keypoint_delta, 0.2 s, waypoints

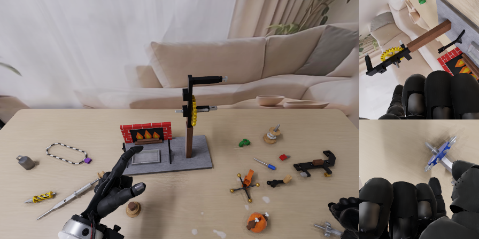R 440 566 137, 3 99 -16, -46 -13 -88, 28, tips -12 -132 201, 6 -168 203, -4 -123 119, -5 -129 104, 21 -117 96. L -82 428 219, 95 -17 26, -22 20 95, 94, tips -69 97 197, -43 217 202, -4 127 108, 4 136 94, 15 128 80. Camera 622, -1 72 70, 100 1 0

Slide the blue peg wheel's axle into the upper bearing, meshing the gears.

R501507497503501501498499494t501499500
